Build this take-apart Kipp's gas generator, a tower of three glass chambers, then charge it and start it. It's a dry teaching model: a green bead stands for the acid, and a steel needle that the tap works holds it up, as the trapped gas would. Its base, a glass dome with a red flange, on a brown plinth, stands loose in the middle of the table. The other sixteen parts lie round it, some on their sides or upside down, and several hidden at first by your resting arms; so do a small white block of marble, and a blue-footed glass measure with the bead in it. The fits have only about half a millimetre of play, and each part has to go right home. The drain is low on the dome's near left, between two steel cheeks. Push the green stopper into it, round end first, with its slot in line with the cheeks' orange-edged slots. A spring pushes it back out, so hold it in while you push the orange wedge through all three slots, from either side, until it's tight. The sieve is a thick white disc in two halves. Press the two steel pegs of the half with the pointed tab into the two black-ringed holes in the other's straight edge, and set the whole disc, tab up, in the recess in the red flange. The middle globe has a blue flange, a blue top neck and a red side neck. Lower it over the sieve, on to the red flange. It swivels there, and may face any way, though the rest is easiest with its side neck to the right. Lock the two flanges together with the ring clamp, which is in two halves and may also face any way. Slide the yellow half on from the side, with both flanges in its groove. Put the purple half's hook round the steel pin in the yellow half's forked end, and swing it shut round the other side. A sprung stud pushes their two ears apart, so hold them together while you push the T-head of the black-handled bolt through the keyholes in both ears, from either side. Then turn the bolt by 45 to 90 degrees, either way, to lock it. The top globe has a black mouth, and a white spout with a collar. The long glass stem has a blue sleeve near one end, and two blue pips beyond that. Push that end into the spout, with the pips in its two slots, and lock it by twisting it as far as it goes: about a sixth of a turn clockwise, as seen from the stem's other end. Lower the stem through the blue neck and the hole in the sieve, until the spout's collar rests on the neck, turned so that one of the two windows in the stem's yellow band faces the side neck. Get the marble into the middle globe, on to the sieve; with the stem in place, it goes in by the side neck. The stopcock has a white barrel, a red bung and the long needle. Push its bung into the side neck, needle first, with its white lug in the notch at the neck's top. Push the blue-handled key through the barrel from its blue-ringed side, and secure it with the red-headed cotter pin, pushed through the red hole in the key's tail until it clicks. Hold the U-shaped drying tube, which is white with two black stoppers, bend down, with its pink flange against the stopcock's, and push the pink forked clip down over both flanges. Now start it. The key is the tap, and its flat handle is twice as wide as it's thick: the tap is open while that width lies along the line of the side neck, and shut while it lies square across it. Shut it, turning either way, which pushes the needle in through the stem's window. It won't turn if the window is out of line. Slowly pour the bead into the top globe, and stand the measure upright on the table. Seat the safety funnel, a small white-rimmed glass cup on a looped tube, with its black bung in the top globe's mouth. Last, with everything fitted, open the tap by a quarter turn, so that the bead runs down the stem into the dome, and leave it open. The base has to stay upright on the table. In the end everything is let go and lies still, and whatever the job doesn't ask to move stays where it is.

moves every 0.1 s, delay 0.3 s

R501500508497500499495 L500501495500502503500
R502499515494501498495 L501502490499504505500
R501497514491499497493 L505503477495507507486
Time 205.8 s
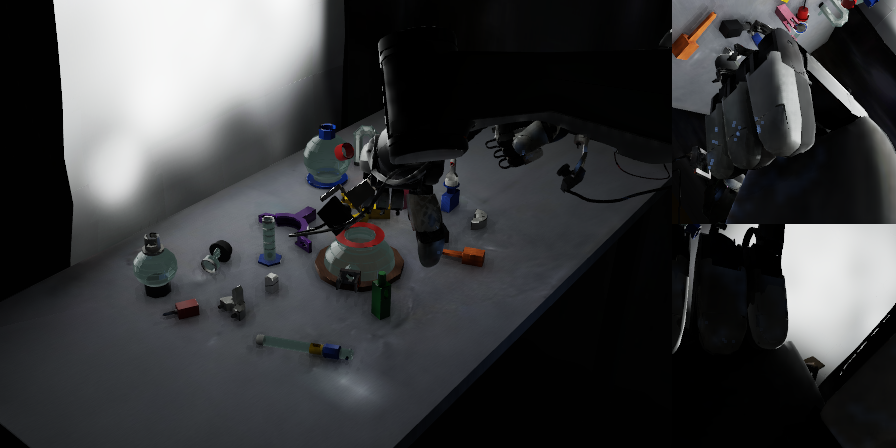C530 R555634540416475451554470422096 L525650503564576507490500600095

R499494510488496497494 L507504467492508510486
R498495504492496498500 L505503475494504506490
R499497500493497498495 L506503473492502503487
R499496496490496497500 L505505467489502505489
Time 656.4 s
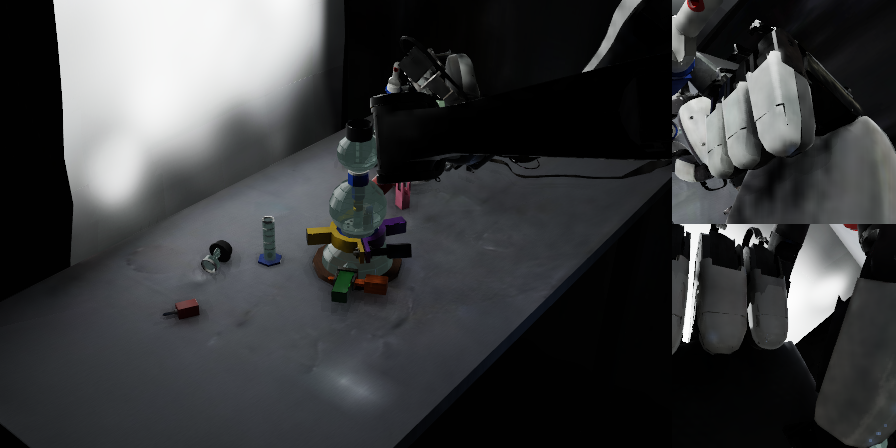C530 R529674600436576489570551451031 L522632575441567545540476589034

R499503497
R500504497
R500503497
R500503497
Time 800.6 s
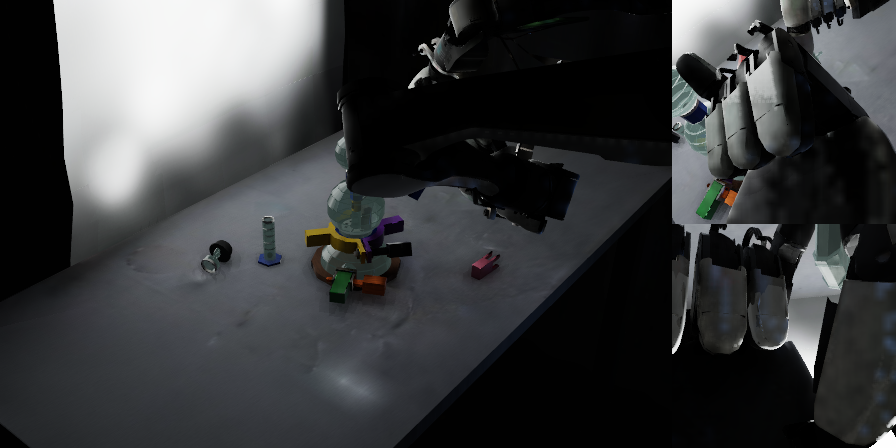C530 R537655570451571449509446416015 L530617521406489532520559578030

R515489473490493495490 L502502493499506512500
R512490477491495496490 L500503494498504510500
R512489477491494496490 L500503493498504510500
R516487474490492495490 L503500493500506512500
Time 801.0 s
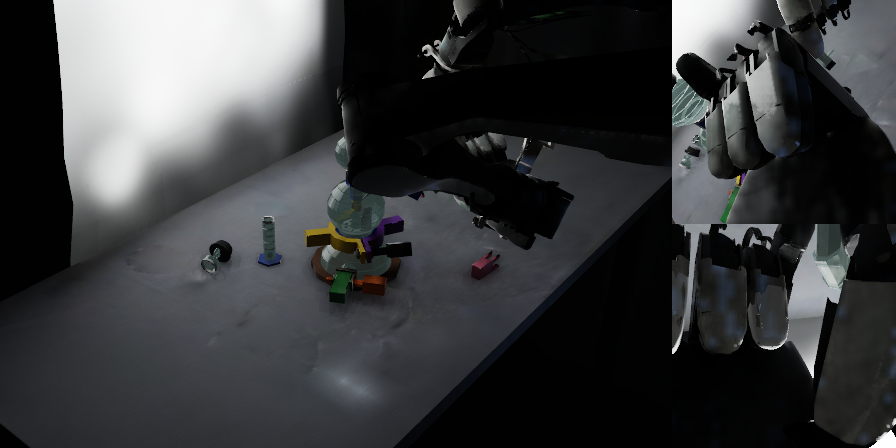C530 R543651560461566436513435425015 L532616519412475540517561577030

R513489478492495496490 L502501493499505510500
R513489479492495496490 L500502493499504510500
R515488480492493495490 L502499493500505510500
R514488480492494495490 L502499493500504510500
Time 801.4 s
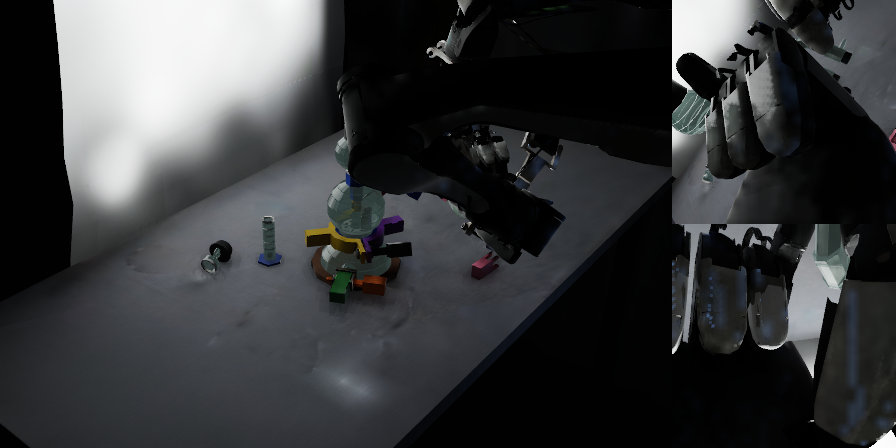C530 R548647550471559425515425435015 L534616517419463546514564576030

R508493487495497497490 L499501495500502506500
R507494490496498497490 L498502498
R508494490496497497490 L498502499
R508494489496496497490
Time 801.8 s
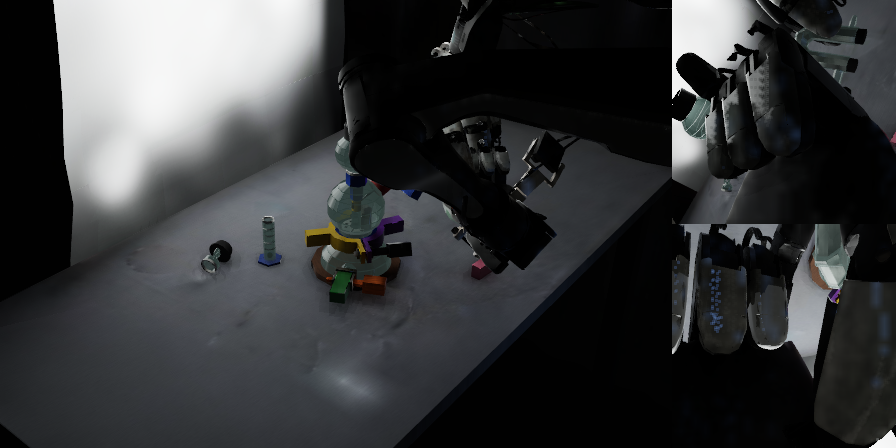C530 R552643544480553418515419443015 L535616515427454551511565575030

R506495491496497498490
R505496492497498498490
R505496493498498498490
R505496493498498498490
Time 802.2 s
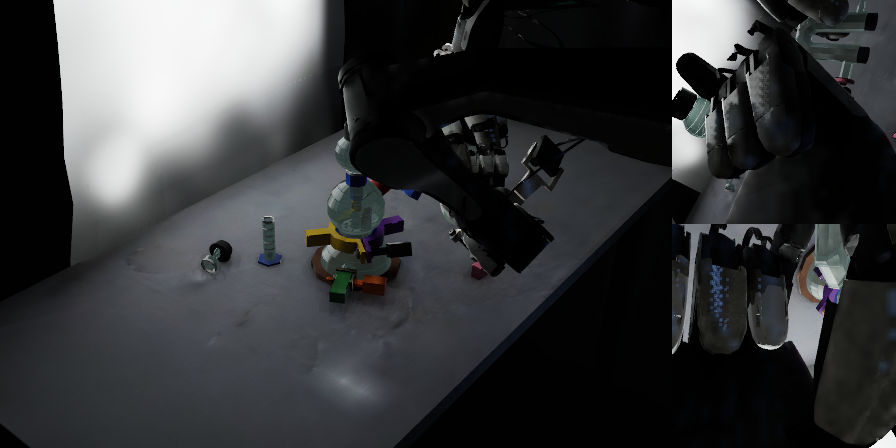C530 R555641541485550415515416448015 L535616515428453551511565575030

R505496493497498498490
R505497494497498498490
R503498496
R501499498
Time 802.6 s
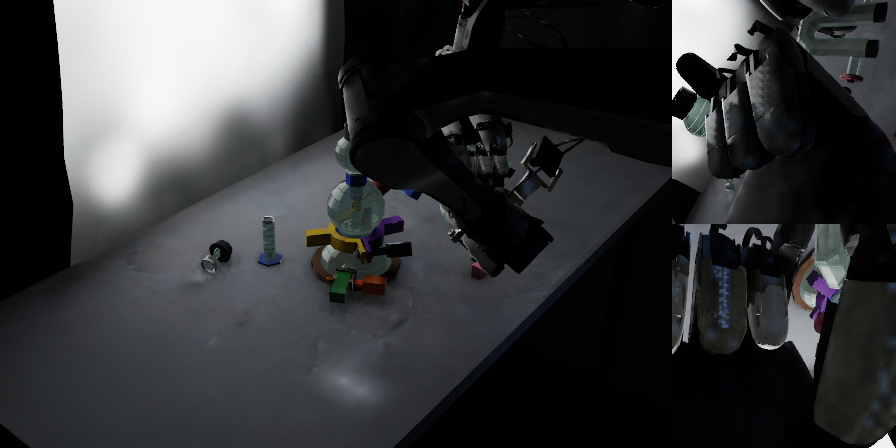C530 R557640539488548413514414451015 L535616515428453551511565575030

hold
hold
L496497500499498503500
L493494499499496506500
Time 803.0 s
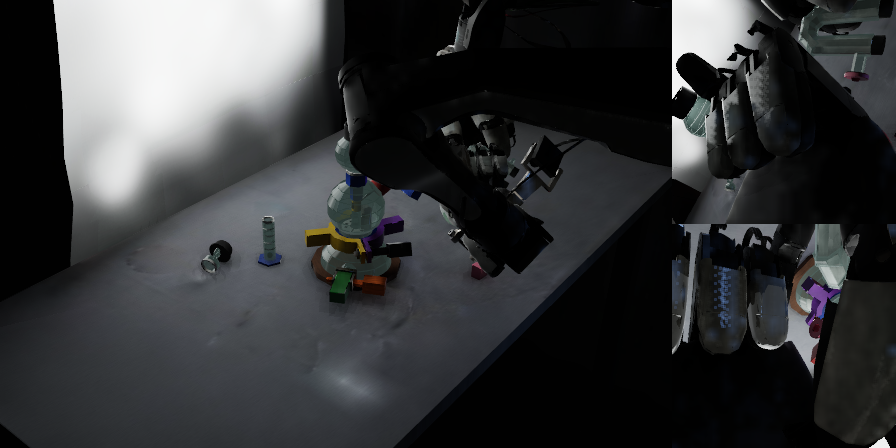C530 R557639538489547412514413452015 L535616514428453551511565575030

L488492497497493510500
L487491496495492513500
L487494495492493513500
L489497495490494512500
L494504495487496509500
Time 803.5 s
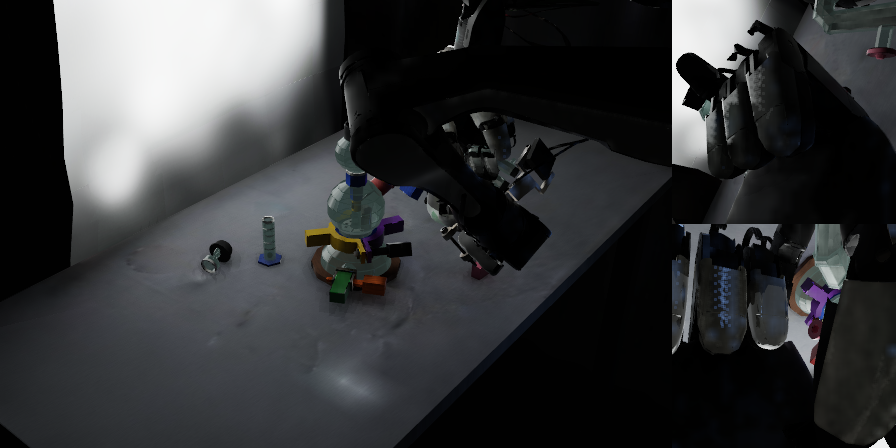C530 R557639538489547412513413452015 L530615514430447548495570571030

L499508496485498505500
L508514496484502500500
L514517496485504497500
L522520497486506492500
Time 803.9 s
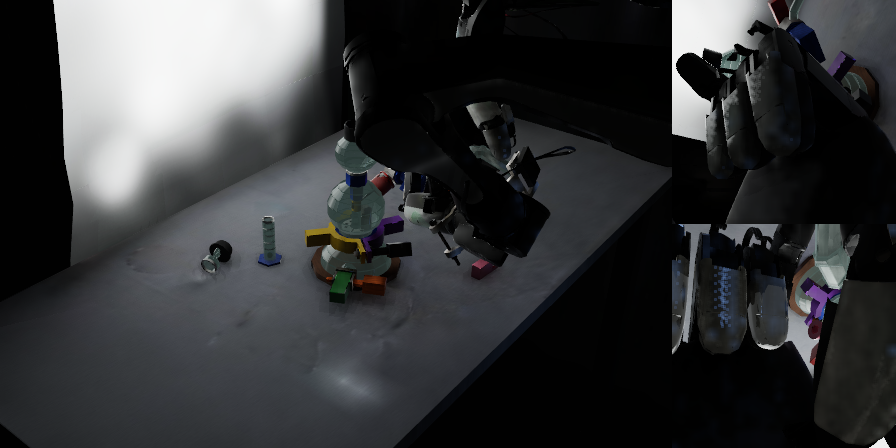C530 R557639538489547412513413452015 L527618512434447553480580556030

L527520497488508489500
L533519498490510488500
L534519498491509487500
L525513499494506490500
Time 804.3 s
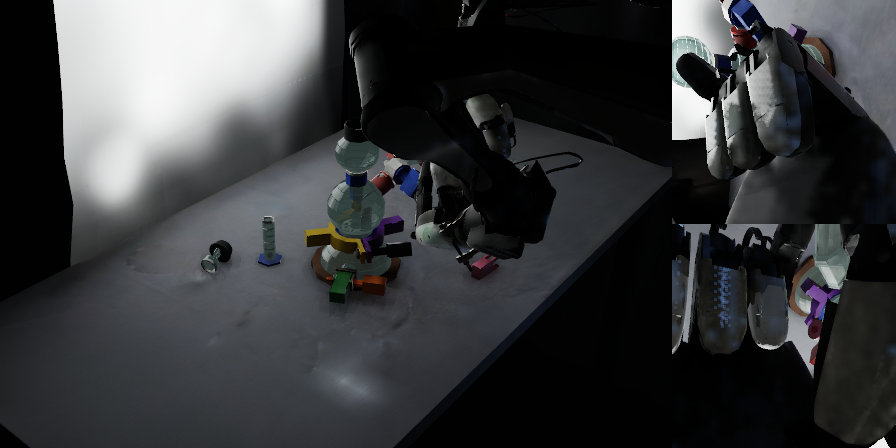C530 R557639538489547412513413452015 L533627510435464567490591539030

L527513501496508491500
L531517502496510490500
L527515501497508491500
L525517505500508494500
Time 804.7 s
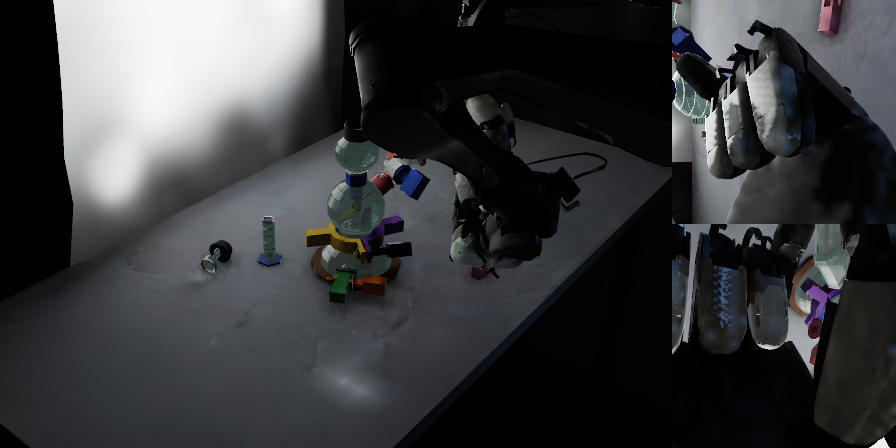C530 R557639538489547412513413452015 L543633510438479576506595531030

L527520509501509496500
L524520508501507496500
L522518512505507501500
L519520517508507506500
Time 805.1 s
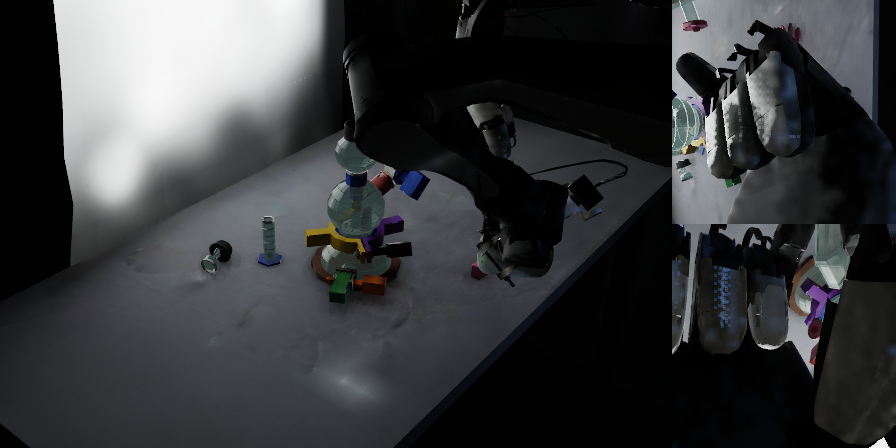C530 R557639538489547412513413452015 L553639511446485583517594528030

L512520519510503509500
L508515519511501511500
L504508520510500510500
L501502520509499508500
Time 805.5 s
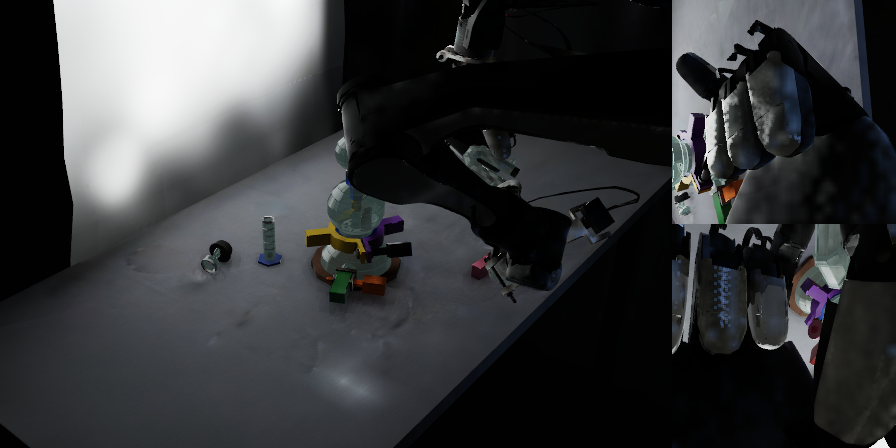C530 R557639538489547412513413452015 L560645517455473585513592536030

L497497518506499505500
L496495516503500503500
L496495512
L496496509
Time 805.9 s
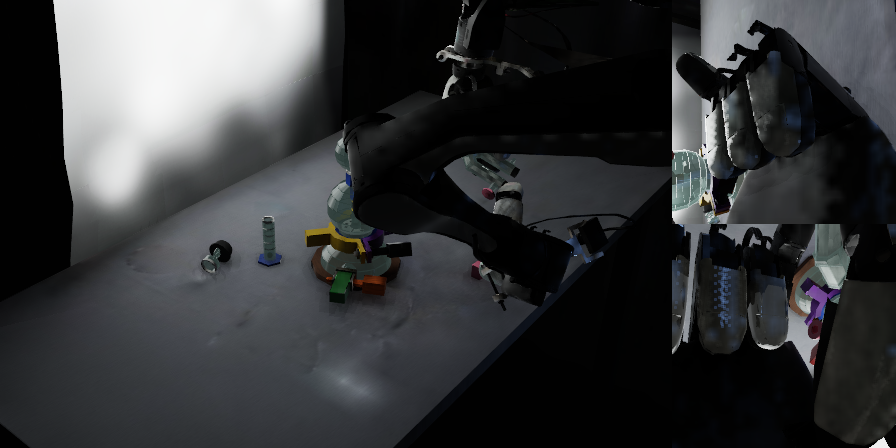C530 R557639538489547412513413452015 L560646524459458581502588547030

L497496507
L497496507
L496495507
L496495507
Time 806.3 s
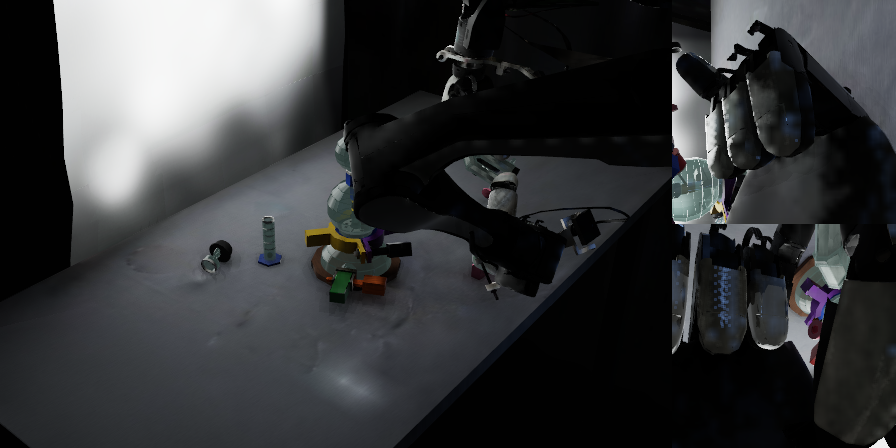C530 R557639538489547412513413452015 L558645527459457581501588548030

L496496506
L498497504501500501471
L500498502500500500471
L500500501500500500484
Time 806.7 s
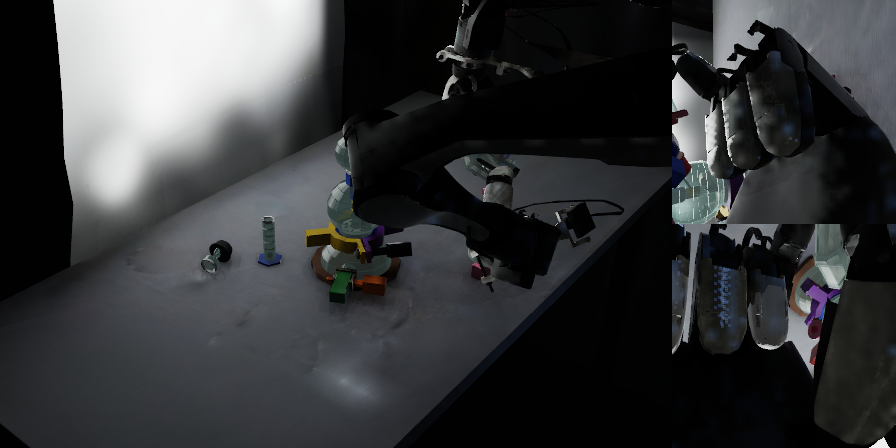C530 R557639538489547412513413452015 L557644530459457581501588548030

L500500500500500500488
L501500500500500500488
L500500500500500500488
hold
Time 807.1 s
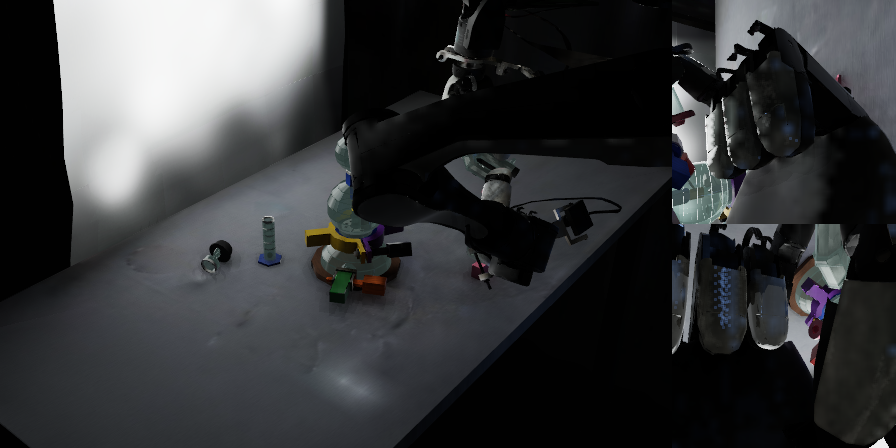C530 R557639538489547412514413452015 L557643530460456580501588548015

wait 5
R500500500500500500522
R500500500500500500522
R500500500500500500518
R500501501501500501511
R500501502501500501508
R500500501501500500506
R500500501501500500505
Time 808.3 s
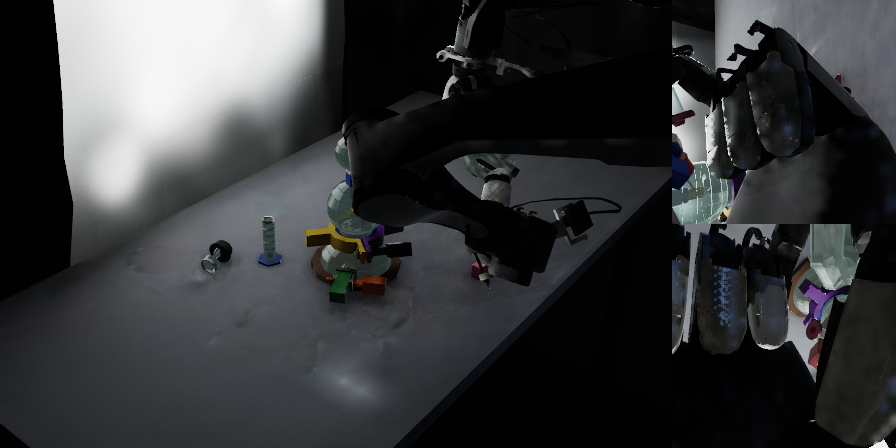C530 R557639537489546412514413453025 L557644530460456580501588548015

hold
hold
hold
hold
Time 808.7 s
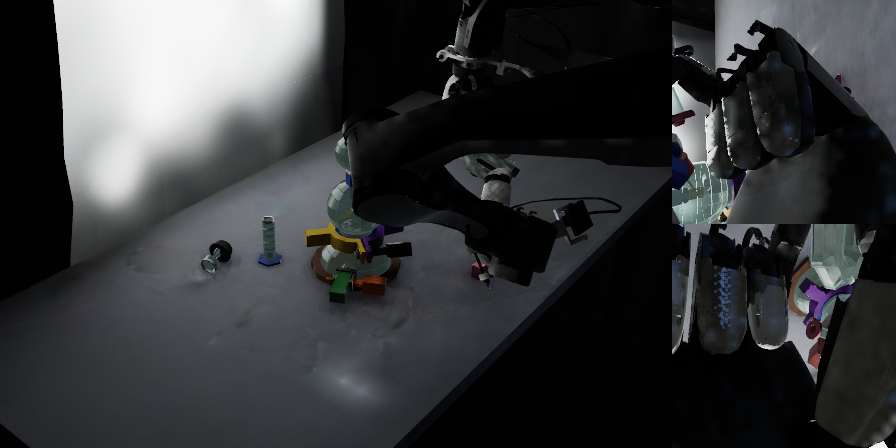C530 R557639537489547412514413452027 L557644530460456580501588548015

R498495509
R497491516
R496491516
R495488521
R494483527
R494488519
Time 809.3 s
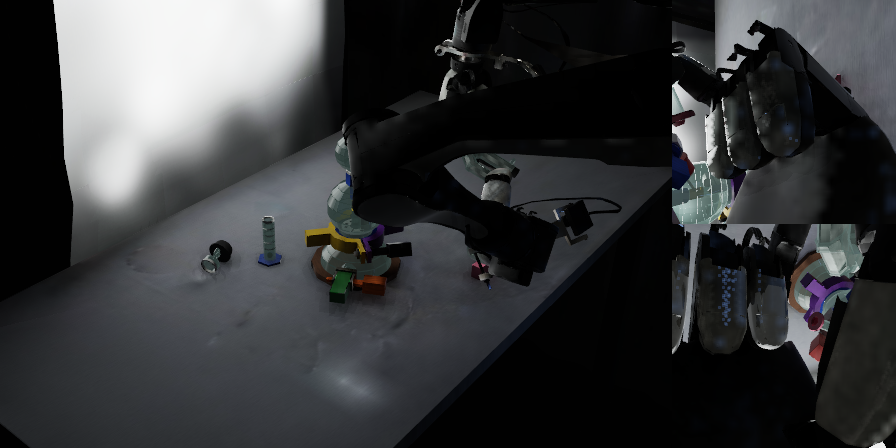C530 R557637541490547412515414452027 L557644530460456580501588548015

R496495508
hold
hold
hold
